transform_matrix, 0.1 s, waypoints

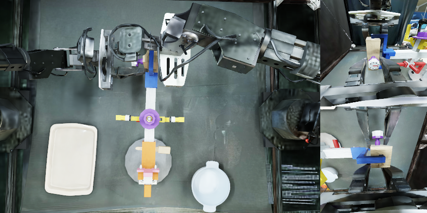R 142 -46 181, 0 13 -99, 100 -3 -1, 27. L 150 13 162, -3 -100 5, -100 3 3, 37. Camera -3 -2 699, 7 -5 -100, 0 -100 5
right matrix: 0.032 0.999 -0.004 0.142 0.991 -0.031 0.132 -0.046 0.132 -0.008 -0.991 0.181; gripper: 0.027
left matrix: 0.028 -0.999 -0.032 0.150 0.053 0.034 -0.998 0.013 0.998 0.026 0.054 0.162; gripper: 0.037

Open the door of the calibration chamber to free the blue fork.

right matrix: 0.022 1.000 -0.013 0.138 0.992 -0.020 0.127 -0.044 0.127 -0.015 -0.992 0.177; gripper: 0.028
left matrix: 0.026 -0.999 -0.037 0.150 0.054 0.038 -0.998 0.013 0.998 0.024 0.055 0.162; gripper: 0.000
